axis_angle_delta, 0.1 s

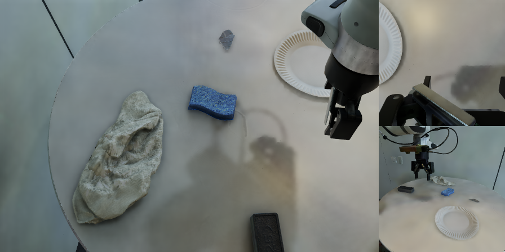R 378 -46 168, -16 -5 -99, 9 99 -7, 87. Camera 604 233 616, 4 -45 -89, -100 -9 0

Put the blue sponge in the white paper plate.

position: 5.0 -2.4 -1.5; rotation: -0.10 -0.42 -0.90 5.1
